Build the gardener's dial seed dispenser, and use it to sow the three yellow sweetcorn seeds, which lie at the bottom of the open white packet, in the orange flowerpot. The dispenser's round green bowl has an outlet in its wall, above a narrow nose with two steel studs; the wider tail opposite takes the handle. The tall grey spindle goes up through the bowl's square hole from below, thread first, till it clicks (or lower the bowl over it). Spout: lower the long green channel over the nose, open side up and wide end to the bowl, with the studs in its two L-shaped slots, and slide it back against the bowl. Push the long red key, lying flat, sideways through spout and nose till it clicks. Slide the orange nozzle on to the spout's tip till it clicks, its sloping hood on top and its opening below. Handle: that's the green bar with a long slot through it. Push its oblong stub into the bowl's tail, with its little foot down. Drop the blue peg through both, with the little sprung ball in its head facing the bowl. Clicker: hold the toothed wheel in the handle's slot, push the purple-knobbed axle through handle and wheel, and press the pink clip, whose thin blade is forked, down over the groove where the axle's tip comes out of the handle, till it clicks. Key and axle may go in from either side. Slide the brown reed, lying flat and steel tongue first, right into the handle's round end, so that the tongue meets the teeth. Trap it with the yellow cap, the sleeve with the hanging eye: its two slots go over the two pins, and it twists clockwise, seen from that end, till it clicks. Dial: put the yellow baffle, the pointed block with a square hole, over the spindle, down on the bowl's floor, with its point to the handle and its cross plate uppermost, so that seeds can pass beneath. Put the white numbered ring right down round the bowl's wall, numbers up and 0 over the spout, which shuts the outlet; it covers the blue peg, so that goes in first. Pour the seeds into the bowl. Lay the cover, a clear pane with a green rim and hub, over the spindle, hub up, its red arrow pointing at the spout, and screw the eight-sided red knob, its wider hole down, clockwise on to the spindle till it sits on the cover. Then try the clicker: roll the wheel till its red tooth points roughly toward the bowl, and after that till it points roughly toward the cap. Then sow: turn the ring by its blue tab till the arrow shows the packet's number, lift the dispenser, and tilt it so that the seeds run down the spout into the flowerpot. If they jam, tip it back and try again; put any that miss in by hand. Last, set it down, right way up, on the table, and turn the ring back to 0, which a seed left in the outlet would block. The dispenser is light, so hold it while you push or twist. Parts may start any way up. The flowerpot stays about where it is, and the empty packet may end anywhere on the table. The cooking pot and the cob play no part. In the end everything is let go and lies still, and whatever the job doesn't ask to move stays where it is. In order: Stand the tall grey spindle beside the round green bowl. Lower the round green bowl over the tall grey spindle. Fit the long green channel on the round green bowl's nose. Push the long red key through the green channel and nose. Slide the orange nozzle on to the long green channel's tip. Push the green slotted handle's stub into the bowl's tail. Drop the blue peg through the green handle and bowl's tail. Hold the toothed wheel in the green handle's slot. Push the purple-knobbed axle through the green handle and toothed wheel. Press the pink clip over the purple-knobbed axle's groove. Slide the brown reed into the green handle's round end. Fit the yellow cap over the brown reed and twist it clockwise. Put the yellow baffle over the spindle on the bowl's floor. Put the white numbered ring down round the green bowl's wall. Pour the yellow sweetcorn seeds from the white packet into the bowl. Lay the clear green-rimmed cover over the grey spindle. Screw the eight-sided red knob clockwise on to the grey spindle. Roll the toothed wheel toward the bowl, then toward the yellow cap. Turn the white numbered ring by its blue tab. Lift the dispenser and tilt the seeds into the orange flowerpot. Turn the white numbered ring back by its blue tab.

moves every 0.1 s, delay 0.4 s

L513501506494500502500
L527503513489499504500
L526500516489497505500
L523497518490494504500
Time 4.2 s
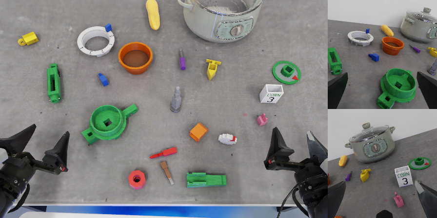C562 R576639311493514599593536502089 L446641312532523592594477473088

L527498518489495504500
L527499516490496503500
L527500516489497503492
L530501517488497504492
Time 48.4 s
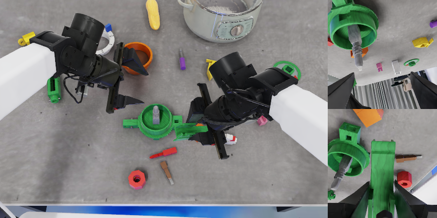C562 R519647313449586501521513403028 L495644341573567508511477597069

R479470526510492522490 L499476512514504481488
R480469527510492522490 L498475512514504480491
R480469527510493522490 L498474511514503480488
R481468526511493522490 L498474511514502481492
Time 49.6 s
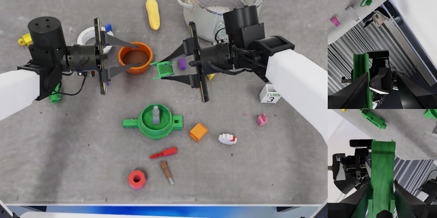C562 R503624339407537503518552416028 L493625353598508516492440580036

R494487506505498507490
R495489505504497507490
R496489504504498507490 L500498499
R496489504504498506490
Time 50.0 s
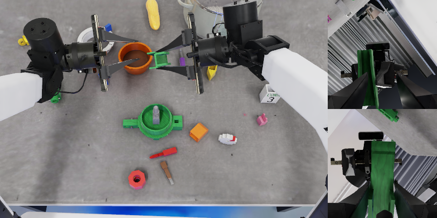C562 R501620343404529503514557419028 L493623353599502516489437577036

R495489504504498506490
R496492502503498504490
R498494500503498503490
R498495499503498502490
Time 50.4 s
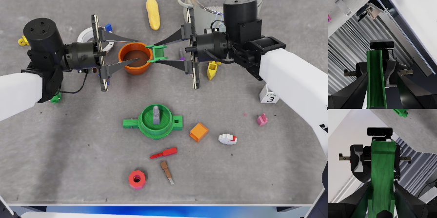C562 R499618345403523504511560421028 L493623353599502515489437577036

R498495499502498502490
R499495499502498502490
R499495498502498502490
R499496498502498502490
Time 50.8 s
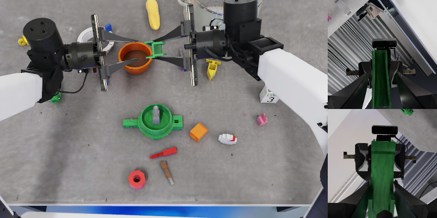C562 R499617346402520504509561421028 L493622353599502515490437577036

R499496499502498502490
R499496499503498502490
R499496499503498502490
R499496499503498502490
R499496498502498502490
R499496499502498502490
R499496499502498502490
R499497499502498501490
R499496499502498501490
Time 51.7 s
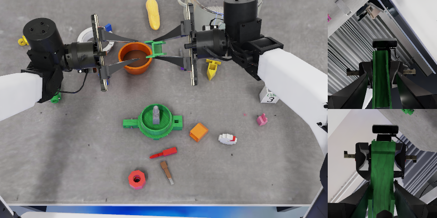C562 R499617346402519504509561421028 L493622353599502515490437577036

R499496498502498502490
R499497498503498502490
R499497499503498502490
R499497498502498502490
R499497498502498502490
R499497498 L510501502499501500500
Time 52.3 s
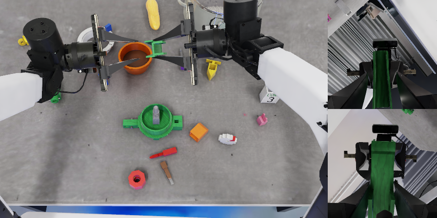C562 R499616346402520503510561421028 L493622353599502515489437577036

R499497499 L517502503
R499497499 L520502503498501499500
R499498499 L516502504
R499498499 L513500504
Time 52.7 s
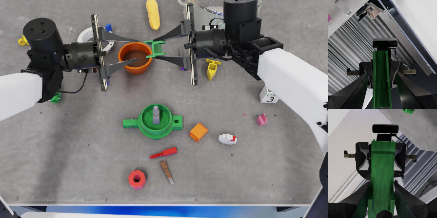C562 R499616346402519503509561422028 L493622353599502515490437577036

R499497499 L512499503
R499498499 L508499503
R499498499 L507499503
R499498499 L508499503
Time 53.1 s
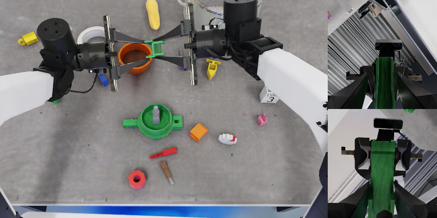C562 R499616346402519503510562422028 L499624353599501512491439578036

R499498499 L510500503
R499498499 L509501503
R499498499 L506500503
L503500502500499500463
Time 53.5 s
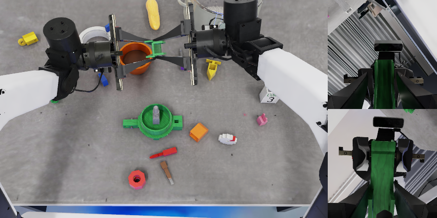C562 R499616346402519503509562422028 L502623354599501513491438578036

L502500502500499500463
L502501500499500500477
L502501500499500500477
L502501500499500500477
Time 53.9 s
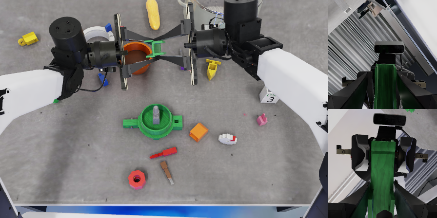C562 R498616346402518502510562422028 L505623354599501513490438578030

L502501500
L502501500
L502501500
L502501500
L502501500
L501501499
L501501499
L501501499
L501502499
L501501499
L501501499
L501502499
L501502499
R500500500501500500514 L501501499
R500500500501500500512 L501502499
R500500500500501500510 L501502499
R502503500
R502504500497501499500
R502505501497501498500
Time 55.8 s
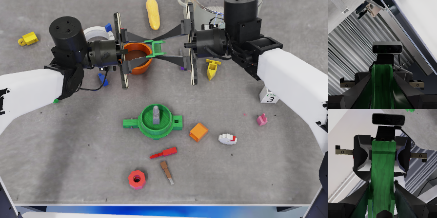C562 R498616346402518502510563423029 L505623355599501514490438577023

R514503501496501498500
R526501501496501498500
R535500501496501499500
R536499500496500499500
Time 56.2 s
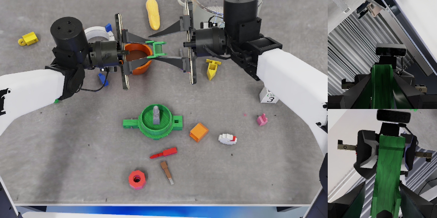C562 R498614346401517502509565425038 L505623355599501513490438578023

R530509496493499496500 L495506497497500507490
R524519493489499493500 L490512493493500515490
R511533489485498488500 L486515491492499519490
R503543487483499485500 L485518490491499520490
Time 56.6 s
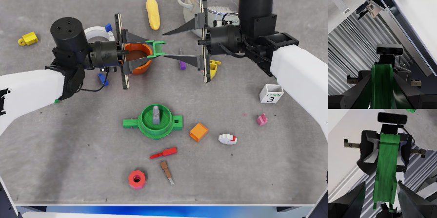C562 R507613347402517502509565424039 L505623355599501514490439578023

R501533490487500489500 L491515494494499513490
R499531490488500489511 L491514493495498513490
R498536490487501486511 L489514493495498516490
R498531491488501488507 L491508495496498513490
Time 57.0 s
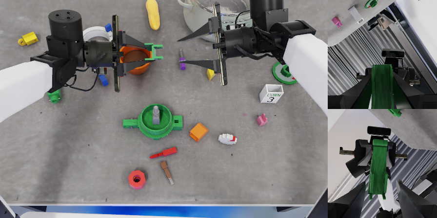C562 R513619345403526498516556419039 L501627352597519514499444583023

R499532491487502487513 L490511494495498513490
R499536489486502486513 L488513493494497516490
R500530490488502488507 L491509494496498512490
R500532489487503487513 L490510493495498513490
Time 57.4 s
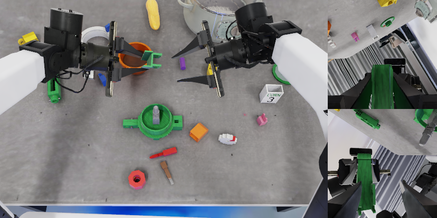C562 R512628342407536494523546414048 L498632350593535513506451587023

R499538489486504484512 L488512493494497516490
R500532489487503487508 L491509494496498513490
R501533488486503486514 L491511493495498514490
R501537488486505484513 L488513492494496517490
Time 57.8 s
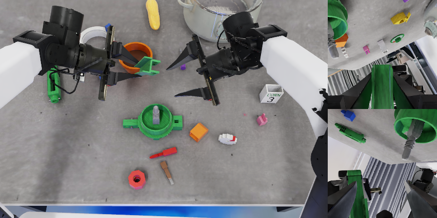C562 R510638339413548490529533410063 L494636348584552513511460591023

R501531489488504487507 L491510494496497513490
R501531488488505486505 L489511493495497513490
R502537488487506483500 L487512493494496516490
R502531489488504486500 L490509494496496513490
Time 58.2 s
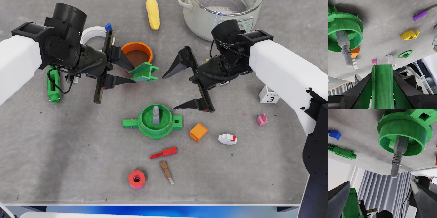C562 R508648337420559486530519407081 L490640345573567511515468594023

R505518492492503492500 L489510493495495514490
R507507495495503496500 L487512492495494517490
R507505495495503496500 L484515490494493521490
R507505495495502496500 L482516490493493521490
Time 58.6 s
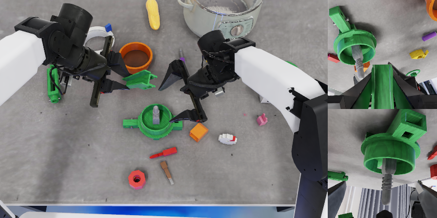C562 R506658334429569483529506405088 L486645343560579509517476596023

R506505496495502496500 L481516490494492521490
R506505496496502497500 L481515490494492522490
R507506495496502497500 L482514490495492522490
R507506494495502496500 L481515489496492522490
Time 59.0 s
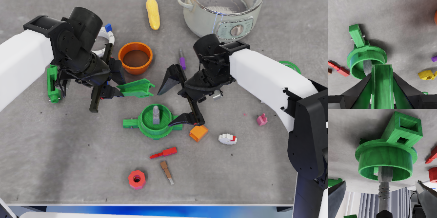C562 R505660333431570482529503404088 L481649340542590507515485598023

R506504495495502497500 L480515489496492523490
R506504496496502497500 L480515490497491523490
R506504496496502497500 L480516490497491522490
R506504495495502497500 L481514491498492520490
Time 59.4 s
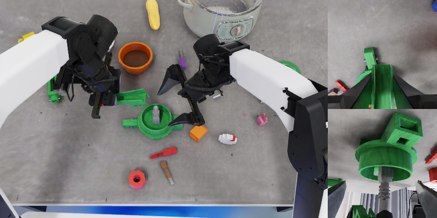C562 R505660333431570482529503404088 L476655337518598504510494599023

R506504495495502497500 L484511492498494516490
R506504495495502497500 L488509494499496511490
R506504496496502497500 L492509496499498507490
R506504496496502497500 L494508497499499505490
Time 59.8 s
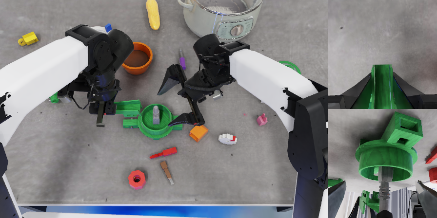C562 R505660333431570482529503404088 L470661333492600501502499600023

R506505496495502497500 L495508498500499505490
R506505495495502497500 L495507498500499505490
R506504495495502497500 L495507498500499505490
R506505495495502497500 L495506498500499504490
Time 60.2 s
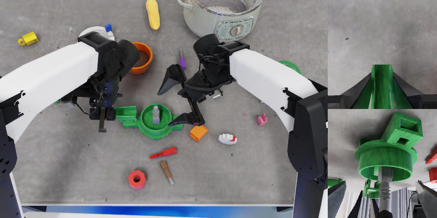C562 R505660333431570482529503404088 L467665332482598499498501600023

R506505495495502497500 L495504498500499504490
R506505495495502497500 L496501498500499503490
R506505495495502497500 L496500498500500503490
R506505495495502497500 L496499498
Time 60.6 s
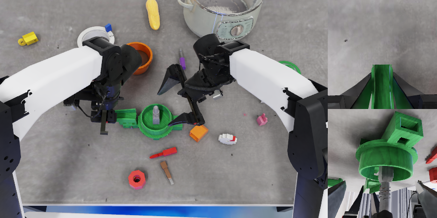C562 R505660333431570482529503404088 L466668332479598499497501600023

R505504496496501497500 L496499499
R504503497498501497500 L496499499
R502502499 L496498498
R501501499 L496499498
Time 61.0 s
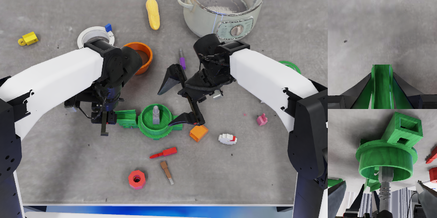C562 R506660333431570482528502404088 L466669331479598499497501600023

L496499499
L497498499
L497498499
L496498499
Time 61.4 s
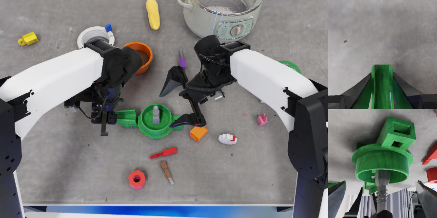C562 R507661332432571481527500404088 L466669331479598499497501600023

L496498499
R494507497 L496498499
R490512496 L496498499
R489512497 L496498499
R490511499 L496498499
R492510499 L497499499
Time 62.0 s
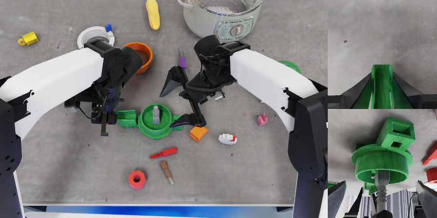C562 R507661332433571481527499404088 L466669331479598499497501600023

R493509499 L499499499
R495507499
R495507499
R494507499
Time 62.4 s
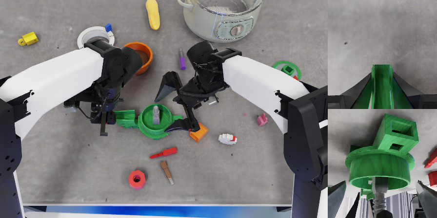C562 R503665330433572480527499404088 L465669331477597499497500600024

R494508499
R496507499
R498505500500501500460
R499503501500501500460
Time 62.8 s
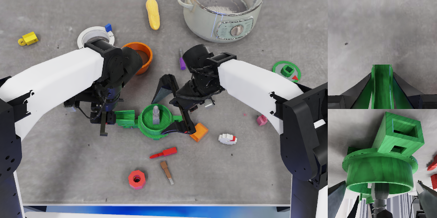C562 R501667330433572480527499404088 L465668331477597499497501600024

R499503500500500500460
R500503500499500500460
R500503500499500500460
R500503500
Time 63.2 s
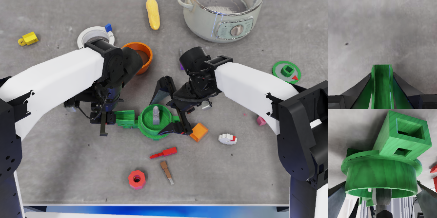C562 R499668330433571481527499404084 L465668331477597499497501600024

R500503500
R500503500
R500503499
R500503499
R500503499
R500503499
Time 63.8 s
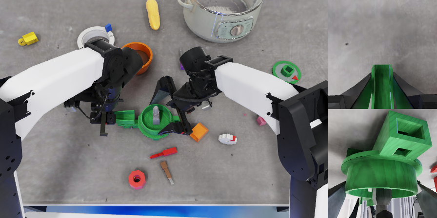C562 R499668330432571481526499404084 L465668331476597499497501600024

R500503500
R500502500
R500502500
R500502500
R500502500
R500502499
hold
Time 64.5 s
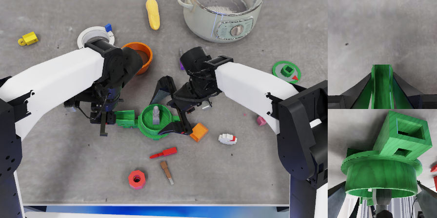C562 R499668330432571481526499404084 L465668331476597499497501600024

L499499501501501501490
L498498501
L499499500
L499499500
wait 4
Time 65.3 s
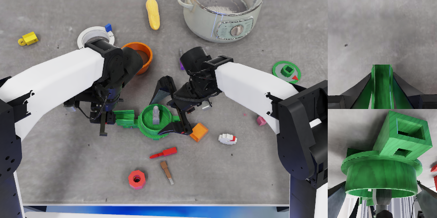C562 R499668330432570480526499404084 L465668331476597500497500600024

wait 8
L500501500500501499490
R500500500 L500503500
L500505500
L501506500
L501508500
L501509500
L502511500
L502510500
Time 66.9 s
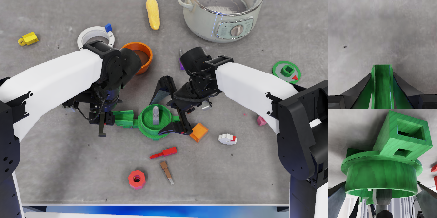C562 R499668330432570480526499404084 L464669331476597500498499600024

L502508500
L501505500
L501502500
hold
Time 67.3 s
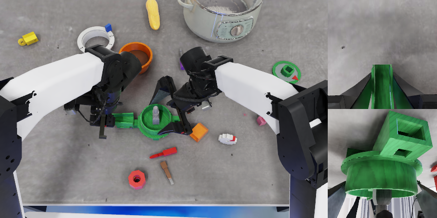C562 R499668330432570481526499404084 L464672331476597500498500600024

hold
L504501500
L507501500
L509500500
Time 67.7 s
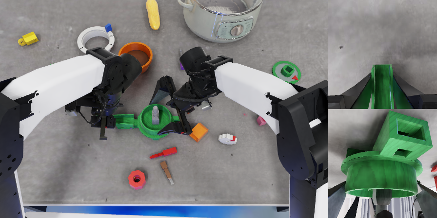C562 R499668330432570481526499404084 L464673331476597500498500600024

L511500500
L508500500
L505500500
L504501500
L504501500
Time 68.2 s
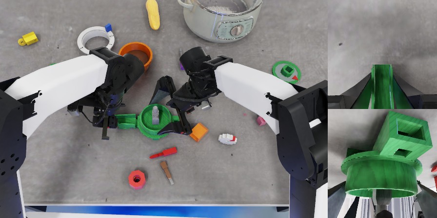C562 R499668330432571481526499404084 L466673331476597500499500600024

L504501500
L504501500
L504501499
L504500500
L503500500
L502500500
L502501500
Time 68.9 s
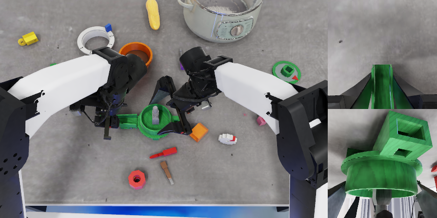C562 R499668330432571481526499404084 L467673331475597500499500600024

L502501500
L503500500
L502500500
L502501500
L503501500
L503500500
L502500500
hold
L501500500
L501500500500500500514
L501500500500500500509
L501500500500500500508
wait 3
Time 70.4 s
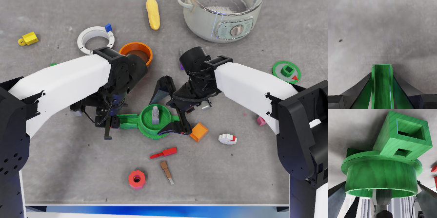C562 R499668330432571481526499404084 L467673331475597500499500600029

R500500500500500501514
R500500500500500501506
R500500499500500501505
R497494498499499504500
R496493497498499504500
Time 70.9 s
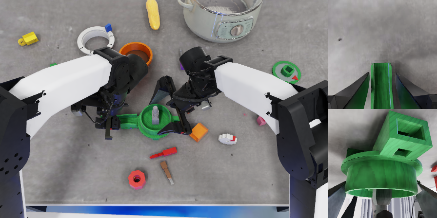C562 R499668330432571481526499404084 L467673332476597500499499600033

R496493497498499504500
R507482501499499504500 L503485499
R518472504499499504500 L506471499
R528467503502499502500 L510463497500499500500
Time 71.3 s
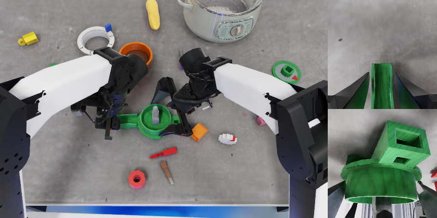C562 R500670330434573482526499403088 L467673331475597500499500600033

R530469499506498500500 L511464493499498501500
R524475495506498500500 L510470492499497501500
R525480493507498499500 L517479488499495500500
R527482493509499497500 L526486485499494499500
R527481493510499497500 L531489484499493499500
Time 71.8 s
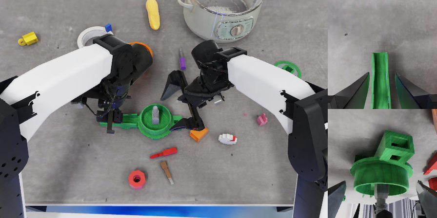C562 R509664332437576485525501403088 L470663332476597501498498600033

R526481494510498497500 L532494484500492498500
R527483493510498496500 L532498484501492497500
R525484493510498496500 L532500484502493497500
R526484493510498496500 L533500485502493496500
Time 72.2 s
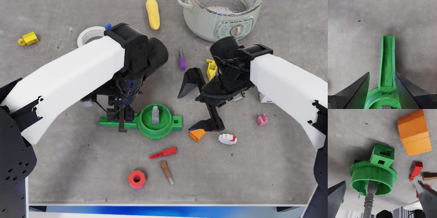C562 R520660330445583493526510404088 L479654328476597500494498600033

R526484494510497496500 L534501485502492496500
R525484494510497496500 L533501485502492495500
R525484493510497495500 L532507485500492497495
R526484493510497495500 L533513486500492497495
